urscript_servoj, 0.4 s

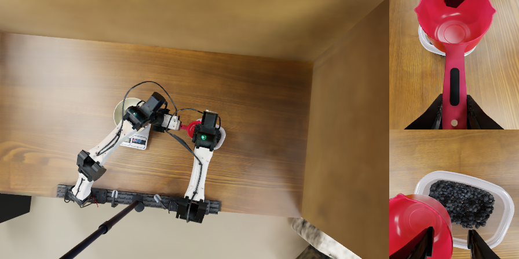R joints -6 98 81 -63 1 2, 354 -291 144, 20 -3 -98, -13 -99 0, 31. L joints -37 134 124 -59 34 54, 370 -146 138, -10 -63 -77, -99 13 2, 20. Camera 271 -250 1342, 7 1 -100, 10 -99 0
servoj([-0.1084, 1.7071, 1.4223, -1.0920, 0.0140, 0.0301]) # right
rq_move(168) # right
servoj([-0.6397, 2.3462, 2.1592, -1.0218, 0.6001, 0.9348]) # left
rq_move(199) # left

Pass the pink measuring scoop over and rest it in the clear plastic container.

servoj([-0.1076, 1.7132, 1.4145, -1.1097, 0.0234, 0.0492]) # right
rq_move(255) # right
servoj([-0.6381, 2.3412, 2.1593, -1.0220, 0.5997, 0.9350]) # left
rq_move(255) # left
